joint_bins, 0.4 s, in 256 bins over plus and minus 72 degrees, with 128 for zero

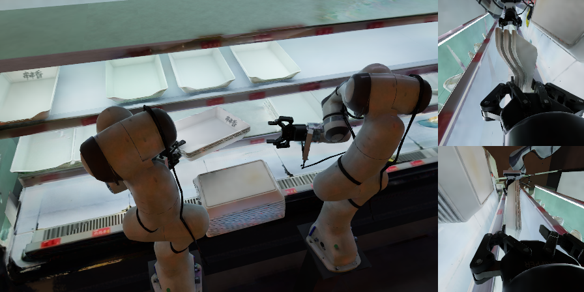R joints -2 -9 -19 -161 85 91 -56, 383 -168 289, 28 96 -2, 13 -2 99, 88. L joints -13 -13 33 -165 -94 105 58, 410 195 266, 49 -87 -7, -11 2 -99, 45. Camera -560 295 1135, 72 -19 -67, -26 -97 0

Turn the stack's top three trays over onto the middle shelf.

121 134 119 136 112 116 124 254 127 107 112 122 110 152 123 8
